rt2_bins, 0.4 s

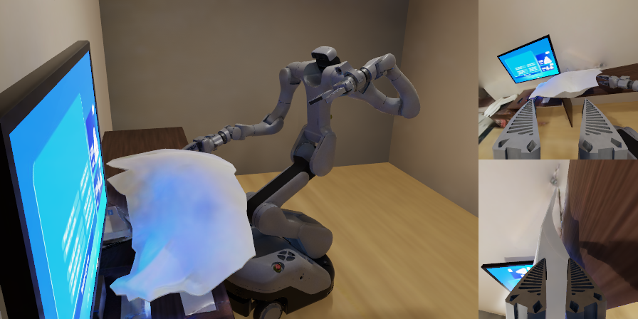R 477 -102 108, 95 27 -18, -17 -5 -98, 54. L 21 320 413, 93 -3 -36, -13 -95 -28, 119. Base. Camera 1200 1659 792, -48 -81 -34, -86 51 0

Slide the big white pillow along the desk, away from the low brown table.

0 128 129 129 128 128 128 103 128 128 128 128 128 128 3 128 128 128
